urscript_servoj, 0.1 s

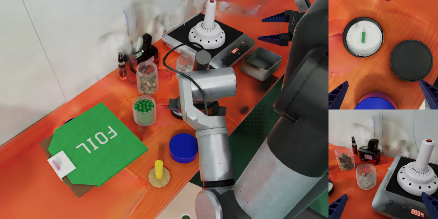R joints 64 -45 -13 -137 6 -15 -47, 247 -319 240, 93 26 -26, 28 -96 4, 103. L joints -14 21 -30 -128 27 92 106, 285 32 97, 24 -41 -88, -89 -45 -4, 103. Camera 42 528 772, 38 -51 -77, -80 -59 0
servoj([1.1233, -0.7806, -0.2295, -2.3992, 0.1059, -0.2697, -0.8250]) # right
rq_move(0) # right
servoj([-0.2356, 0.3744, -0.5181, -2.2328, 0.4737, 1.6040, 1.8444]) # left
rq_move(0) # left

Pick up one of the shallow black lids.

servoj([-0.2431, 0.3686, -0.6548, -2.2227, 0.4612, 1.6233, 1.8365]) # left
